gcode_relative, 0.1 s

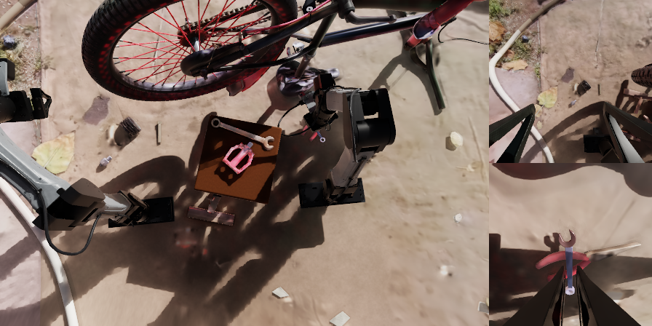R 254 -309 34, -2 0 -100, 41 -91 0, 18. L 276 473 424, 50 1 -87, -2 -100 -2, 98. Camera -46 -21 1158, 16 -2 -99, -10 -100 0

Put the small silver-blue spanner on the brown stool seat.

T1 G91 G1 X0.2 Y0.0 Z-2.0 A0.0 B0.0 C0.0 S18.3
